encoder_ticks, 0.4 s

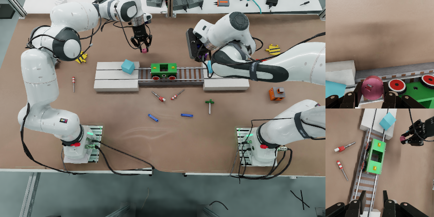R joints 34 -20 15 -140 5 148 -59, 362 -113 350, 31 31 -90, 91 19 38, 32. L joints -9 40 -25 -84 -2 108 -28, 540 159 150, -34 -14 -93, -2 -99 15, 38. Camera -248 14 1157, 36 2 -93, 1 -100 -2
2437,1825,2215,453,2106,3728,1377,32,1949,2508,1769,1089,2025,3277,1734,38

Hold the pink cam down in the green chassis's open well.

2422,1931,2296,565,1953,3753,1385,32,1946,2551,1709,1201,1872,3120,1602,0
